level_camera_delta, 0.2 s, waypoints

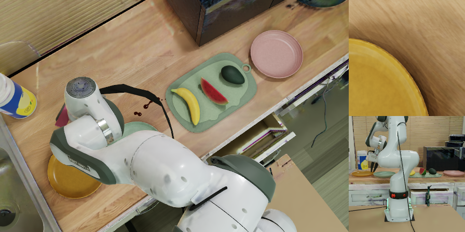R -291 961 167, -23 95 -22, 25 28 93, 20. Camera 991, 0 97 25, 100 0 0

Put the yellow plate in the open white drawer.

R497505499500502501492
